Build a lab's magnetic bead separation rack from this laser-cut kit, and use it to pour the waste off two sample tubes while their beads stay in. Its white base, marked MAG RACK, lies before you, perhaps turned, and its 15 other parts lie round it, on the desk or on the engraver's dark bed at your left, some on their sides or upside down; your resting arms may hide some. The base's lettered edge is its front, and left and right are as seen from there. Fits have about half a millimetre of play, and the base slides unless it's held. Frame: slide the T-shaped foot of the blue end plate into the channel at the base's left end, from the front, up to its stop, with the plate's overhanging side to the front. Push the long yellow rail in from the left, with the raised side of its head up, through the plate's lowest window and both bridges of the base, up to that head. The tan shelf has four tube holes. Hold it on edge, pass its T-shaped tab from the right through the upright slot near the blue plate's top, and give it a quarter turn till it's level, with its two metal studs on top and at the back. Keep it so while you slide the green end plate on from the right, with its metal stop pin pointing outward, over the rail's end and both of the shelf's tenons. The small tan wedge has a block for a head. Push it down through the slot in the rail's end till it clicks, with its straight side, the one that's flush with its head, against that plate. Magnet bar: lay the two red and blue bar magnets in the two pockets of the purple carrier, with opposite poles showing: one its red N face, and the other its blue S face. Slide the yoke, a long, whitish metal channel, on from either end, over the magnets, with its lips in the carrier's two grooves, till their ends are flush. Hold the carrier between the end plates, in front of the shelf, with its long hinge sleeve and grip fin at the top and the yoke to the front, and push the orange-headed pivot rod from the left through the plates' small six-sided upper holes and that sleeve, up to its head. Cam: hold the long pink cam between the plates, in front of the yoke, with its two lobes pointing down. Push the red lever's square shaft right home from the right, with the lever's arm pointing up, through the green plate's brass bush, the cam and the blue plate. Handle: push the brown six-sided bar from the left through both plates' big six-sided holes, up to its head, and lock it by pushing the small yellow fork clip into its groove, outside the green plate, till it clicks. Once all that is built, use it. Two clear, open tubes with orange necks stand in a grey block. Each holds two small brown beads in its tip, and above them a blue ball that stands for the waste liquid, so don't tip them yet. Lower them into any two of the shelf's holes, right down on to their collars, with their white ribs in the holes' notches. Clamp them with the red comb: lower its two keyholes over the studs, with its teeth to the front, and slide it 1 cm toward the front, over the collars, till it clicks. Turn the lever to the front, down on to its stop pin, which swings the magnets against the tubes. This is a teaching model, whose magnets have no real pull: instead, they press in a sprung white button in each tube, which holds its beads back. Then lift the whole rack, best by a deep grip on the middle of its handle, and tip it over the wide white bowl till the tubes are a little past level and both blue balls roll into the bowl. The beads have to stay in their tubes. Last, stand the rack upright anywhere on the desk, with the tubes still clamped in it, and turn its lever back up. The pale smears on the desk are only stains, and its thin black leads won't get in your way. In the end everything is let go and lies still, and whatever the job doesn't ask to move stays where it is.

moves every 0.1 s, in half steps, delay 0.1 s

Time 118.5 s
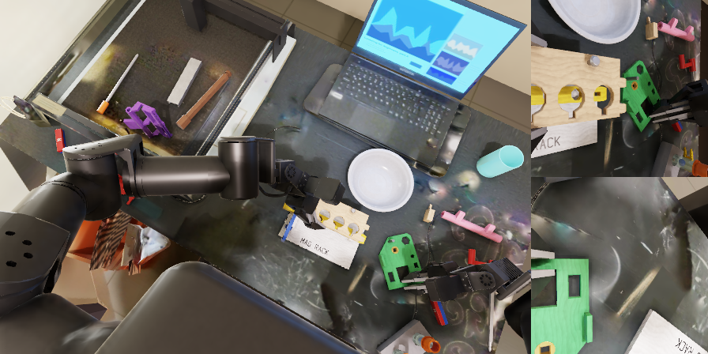C574 R592722243451587491480500598011e596622196 L541704285563571470456500410071e426640287

R499472498
R499442498
R497420504513488500490
R497412511524478499490
R497420515528474497490
R499432514529474496490
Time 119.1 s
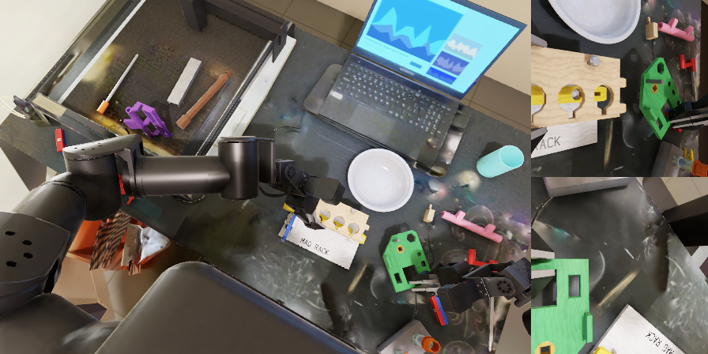C574 R591706243453588494471491595011e602613186 L541704285563571470456500410071e426640287

R497444515529474496490
R499452514529474496490
R498458517528474497490
R498462517528474497490
R498466517528474497490
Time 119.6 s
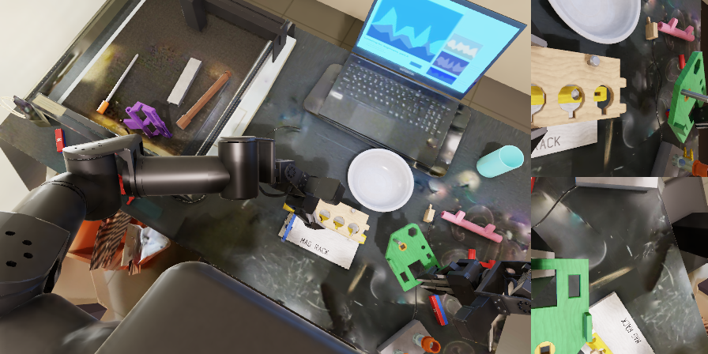C574 R590694246456589506448469580011e605606180 L541704285563571470456500410071e426640287

R498468517528474497490
R498472517529474496490
R498476517529474496490
R496480514528474497490
R494482514526474498490
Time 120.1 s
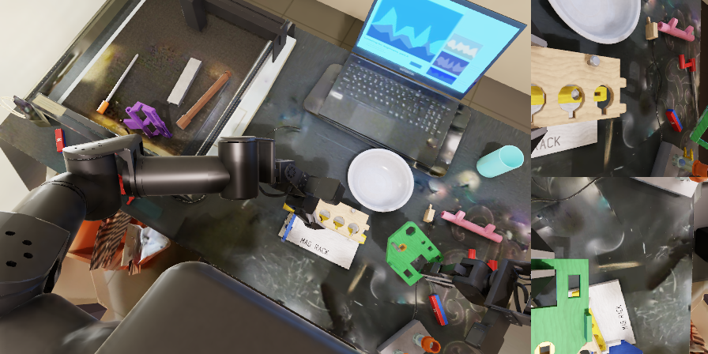C574 R590687250456588519430453555011e606602178 L541704285563571470456500410071e426640287

R494484514526474498490
R494486514528474497490
R493490513528474497490
R493492513526474498490
R492494511525474496490
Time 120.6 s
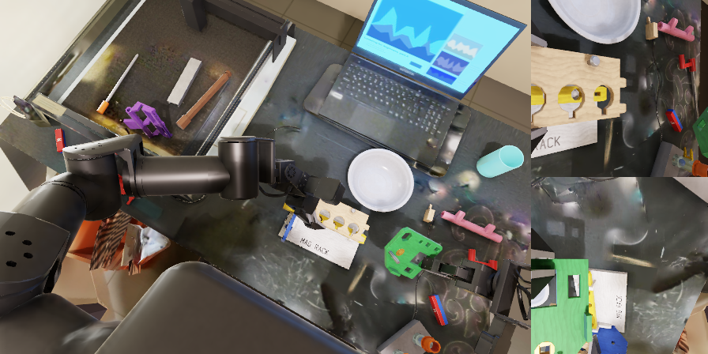C574 R589684254453583529419446523011e606600175 L541704285563571470456500410071e426640287

R493496513527474495490
R492500511528474497490
R490502510526474498490
R489506508525474496490
R490506510526474498490
